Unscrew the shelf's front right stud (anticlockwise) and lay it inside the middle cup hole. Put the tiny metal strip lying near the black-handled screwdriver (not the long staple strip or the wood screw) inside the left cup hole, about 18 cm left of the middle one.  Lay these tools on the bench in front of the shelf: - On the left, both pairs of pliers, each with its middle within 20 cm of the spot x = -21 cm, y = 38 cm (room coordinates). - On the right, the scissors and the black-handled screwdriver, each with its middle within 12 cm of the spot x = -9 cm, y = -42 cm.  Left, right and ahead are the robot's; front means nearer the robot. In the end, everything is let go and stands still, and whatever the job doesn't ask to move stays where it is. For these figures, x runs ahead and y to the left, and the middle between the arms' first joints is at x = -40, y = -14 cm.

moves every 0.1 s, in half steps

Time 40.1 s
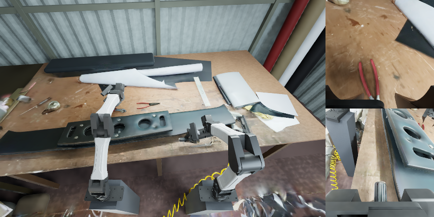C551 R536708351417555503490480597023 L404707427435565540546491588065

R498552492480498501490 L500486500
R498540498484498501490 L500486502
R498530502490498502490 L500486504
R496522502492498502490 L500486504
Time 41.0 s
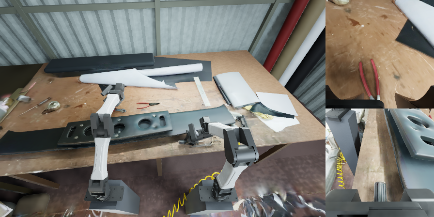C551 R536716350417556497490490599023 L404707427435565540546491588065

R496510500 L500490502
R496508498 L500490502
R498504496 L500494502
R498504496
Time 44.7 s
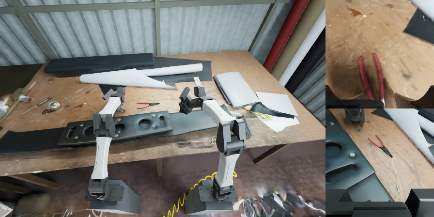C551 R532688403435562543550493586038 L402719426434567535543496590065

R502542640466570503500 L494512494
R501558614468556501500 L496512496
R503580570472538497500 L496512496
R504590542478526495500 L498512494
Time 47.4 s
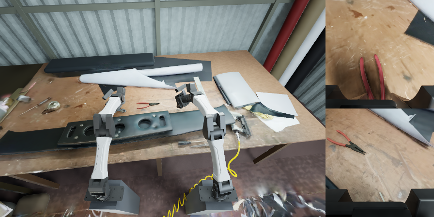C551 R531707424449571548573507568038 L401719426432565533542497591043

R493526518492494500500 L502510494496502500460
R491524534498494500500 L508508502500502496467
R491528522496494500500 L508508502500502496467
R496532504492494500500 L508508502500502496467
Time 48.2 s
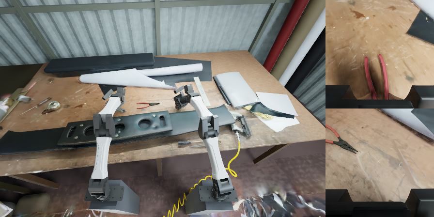C551 R530718430449573546573508568038 L400719425432565533541498591034

R499518484492494500500 L506450510510502496490
R499510482492494500500 L505418514518502497490
R499506482494494500500 L505372512524502497490
R499506482494494500500 L506326510532502497490
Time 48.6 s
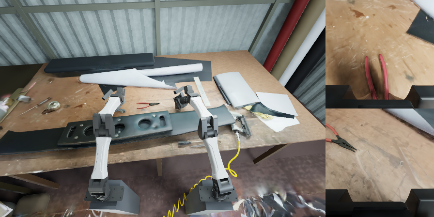C551 R530719430449573545573509568038 L401719425433567533542497591034

R499506482494494500500 L506304510536502498490
R501506482492496498500 L502284508540500502490
R503506482492496498500 L497300512538498506490
R503504482492496498500 L496334510532498505490
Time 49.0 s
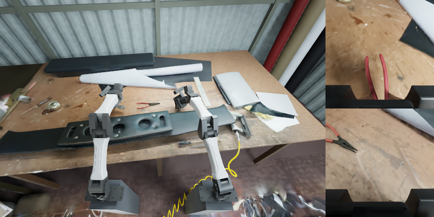C551 R529719430448573545573509568038 L402708425436566538543490590033

R503504482492496498500 L494370508526496507490
R503504484492498498500 L494390506522496507490
R503504486494500500500 L494392506522496507490
R500504494 L494392506522496507490
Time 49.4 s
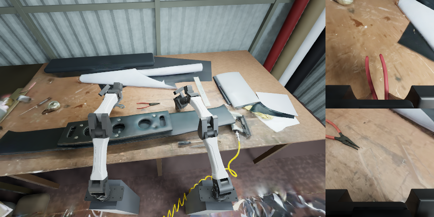C551 R530719428448574543571510569038 L402705425436566540543488590033

R500504496 L494394504522498507490
R500504498 L494398504520498507490
R500504496 L494416504516498505490
R500504496 L496446504512498505490
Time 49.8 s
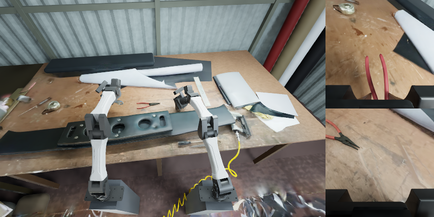C551 R530719428448574543571510569038 L401694426434562543542483589033

R500504496 L498482504
R500504498 L500504504
R500504498 L500510506
R500504498 L502508506
R500504498 L502508506
R500504498 L502508506
R500504498 L502508506
R500504498 L502508506
R500504498 L502508504
R500504498 L500508504
R500504498 L500508504
R500504498 L502508504
R500504498 L502508504
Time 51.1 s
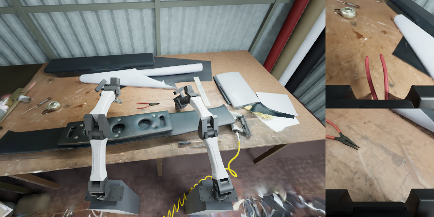C551 R530719428448574543571510569038 L401690426433560544542481589033

R500504498 L502508504
R500504498 L500508502
R500504498 L502508502
R500504498 L502508500
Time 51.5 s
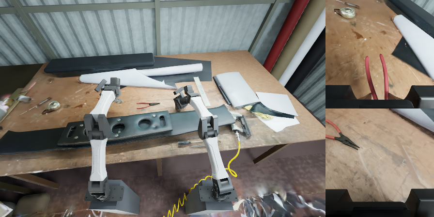C551 R530719428448574543571510569038 L401690426433559545542480589033

R500504498 L502508500
R500504498 L500504500
R500504498
R500504498
R500504498
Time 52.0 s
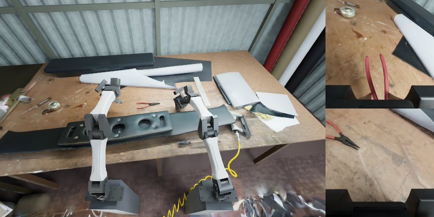C551 R530719428448574543571510569038 L401691426433560544542481589033

R500504498498500500461 L490484490504498502490
R500504498498500500461 L479470479508496502490
R498502498498500500474 L455444438508492506490
R496500502500500502495 L432406397510490510490
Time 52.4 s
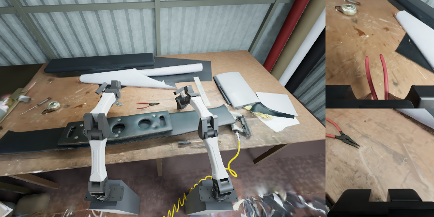C551 R530719427448575541571511569003 L399696421433561542542485590033

R498500504 L406370368519484513490
R498500504 L388348361531482515490
R498500506 L384370353533480517490
R500500506 L387410345525480519490
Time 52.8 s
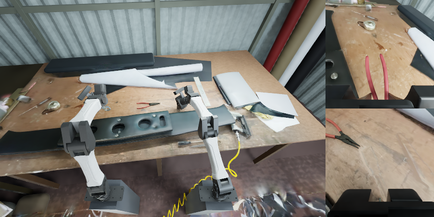C551 R530719427448575541571511569003 L386681401428556541536480591033

R500500506 L393452341517482521490
R500500506 L397474339511484519490
R498488508506500500497 L399480339509486518490
R498478508508500500497 L401474344513488519490
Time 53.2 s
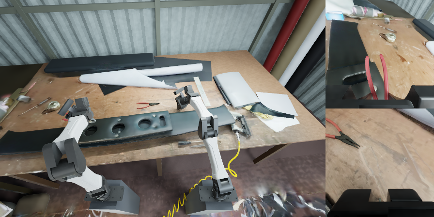C551 R530719427448575541572511569003 L366679370419548532526481595033

R497448512512500501497 L406472350517490519490
R497418516518500503497 L410476354517494521490
R497376516524500503497 L410486356515494521490
R497336514530500505497 L412494356513496521490
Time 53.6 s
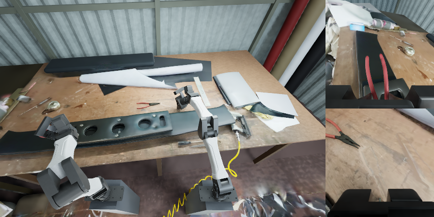C551 R530719427448575541572512569003 L348679342412541524516477596033

R498314510534500505497 L424514367507494514490
R498298510538500506497 L435532379504492508490
R497322516536500506497 L463562424496498496490
R497360518530500505497 L486586459491504486490
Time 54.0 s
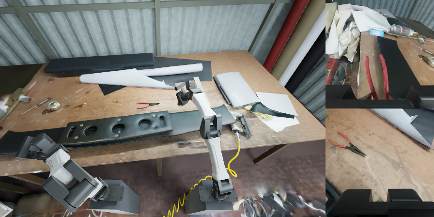C551 R530705426447572546571508570003 L336685320409540513504479598033

R497400514524500503497 L502606490487508477490
R497416514520500503497 L512622505485510471490
R497416514522500503497 L518618503485508469490
R497414514522500503497 L516608501485504473490
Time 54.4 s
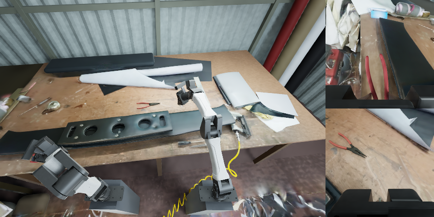C551 R530703426447572546571508570003 L336703320417555511505488599033

R497416514522500503497 L514586499489504477490
R497422516520500503497 L510570498491502482490
R497440514518500503497 L506548502495502488490
R499466512512500501497 L502534504496502492490
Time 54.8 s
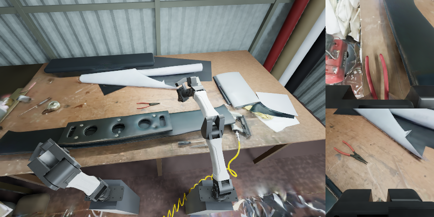C551 R530693427446567551571504570003 L339716319425565506504495600033

R500490510 L498516508
R502508504 L494506508502502500490
R502514502 L494496510
R502514500 L494492508
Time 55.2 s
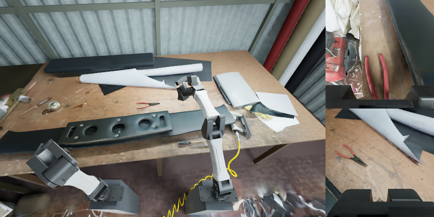C551 R530691428446565553571502570003 L339719319426567505504496600033

R502514502 L496492508
R502514502 L496492508
R502514502 L496492508
R502518500 L496494506
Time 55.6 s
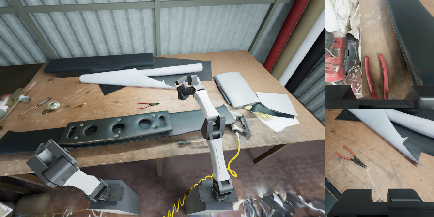C551 R529690429446565554571501570003 L338718319426567506504496600033

R502522498 L498494506
R502524498 L500496504
R502522496 L500496504
R502516496
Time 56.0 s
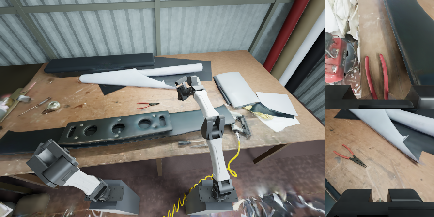C551 R530692429446565553571502570003 L338718320425566507505495600033

R500508496
R500508496
R500506496
R500504496
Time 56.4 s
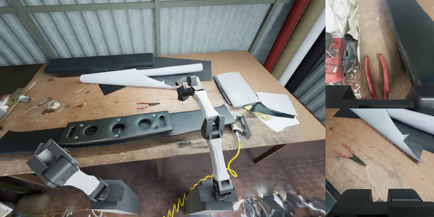C551 R530693429446566553571502570003 L338718320425566507505495600033

hold
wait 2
R492486490504492500497 L500496500500500500514
R483474479510486500497 L500494500502500500511
R462454442512476499497 L500494500502500500511
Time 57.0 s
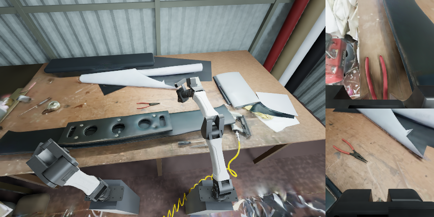C551 R529698425447570548570504571003 L337717321425565508505494600044

R440410413522466501497 L504498498
R417360394536456506497 L510498492500500498500
R399334387548448512497 L514496491500500498500
R395350379547446514497 L514464491506500508500
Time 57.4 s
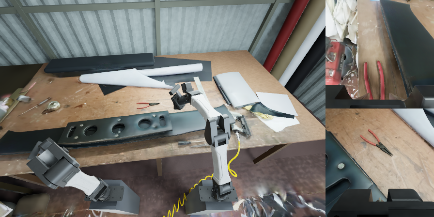C551 R521694406443572538558502582003 L336714322422562509505492600042

R398388371541446514497 L517438489509500514500
R402428364536446512497 L526412493513506521500
R406452360532446511497 L538406496513510523500
R406458358529448513497 L569436519505526514514
